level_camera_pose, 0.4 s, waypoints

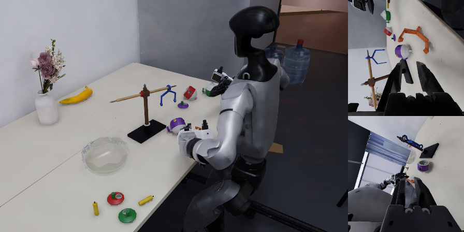R 159 583 1131, -82 8 -57, -18 91 38, 17. L 47 643 911, 0 47 88, 8 88 -46, 30. Camera 718, 0 52 85, 100 0 0
R540646533418508443482591538017 L512661478500547588508588454030

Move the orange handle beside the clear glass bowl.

R540646533418507443482591538017 L518664476498556582470578446030
